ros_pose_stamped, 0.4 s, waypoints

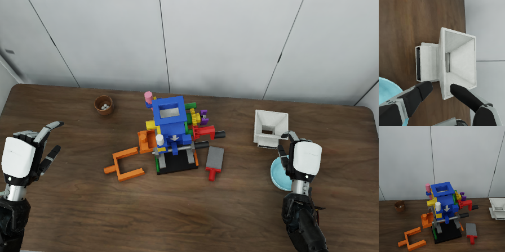R 513 -319 98, 67 23 -71, 74 -7 67, 22, tips -3 134 180, -6 174 176, -16 123 108, -30 128 112, -51 130 118. L 406 320 247, 66 -46 -59, 54 -27 80, 70, tips 53 116 170, 49 206 163, 39 129 100, 54 131 101, 76 130 103. Camera 102 -56 1005, 44 4 -90, 8 -100 0
right_pose: {position: {x: 0.5132, y: -0.3188, z: 0.0976}, orientation: {x: 0.646, y: 0.660, z: 0.341, w: 0.173}}
right_gripper: {position: 0.0223}
right_thumb: {thumb_x: -0.0029, thumb_y: 0.1336, thumb_z: 0.1800}
right_index: {index_x: -0.0059, index_y: 0.1736, index_z: 0.1757}
right_middle: {middle_x: -0.0162, middle_y: 0.1228, middle_z: 0.1085}
right_ring: {ring_x: -0.0298, ring_y: 0.1283, ring_z: 0.1121}
right_little: {little_x: -0.0510, little_y: 0.1299, little_z: 0.1181}
left_pose: {position: {x: 0.4062, y: 0.3202, z: 0.2467}, orientation: {x: 0.772, y: 0.447, z: 0.189, w: 0.410}}
left_gripper: {position: 0.0698}
left_thumb: {thumb_x: 0.0529, thumb_y: 0.1163, thumb_z: 0.1702}
left_index: {index_x: 0.0491, index_y: 0.2059, index_z: 0.1634}
left_middle: {middle_x: 0.0394, middle_y: 0.1286, middle_z: 0.1003}
left_ring: {ring_x: 0.0543, ring_y: 0.1308, ring_z: 0.1013}
left_little: {little_x: 0.0760, little_y: 0.1302, little_z: 0.1030}

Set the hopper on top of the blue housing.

right_pose: {position: {x: 0.5424, y: -0.3122, z: 0.0711}, orientation: {x: 0.648, y: 0.656, z: 0.346, w: 0.174}}
right_gripper: {position: 0.0214}
right_thumb: {thumb_x: -0.0029, thumb_y: 0.1335, thumb_z: 0.1801}
right_middle: {middle_x: -0.0162, middle_y: 0.1229, middle_z: 0.1084}
left_pose: {position: {x: 0.4062, y: 0.3201, z: 0.2468}, orientation: {x: 0.773, y: 0.446, z: 0.189, w: 0.410}}
left_gripper: {position: 0.0738}
left_thumb: {thumb_x: 0.0527, thumb_y: 0.1171, thumb_z: 0.1702}
left_index: {index_x: 0.0490, index_y: 0.2051, index_z: 0.1635}
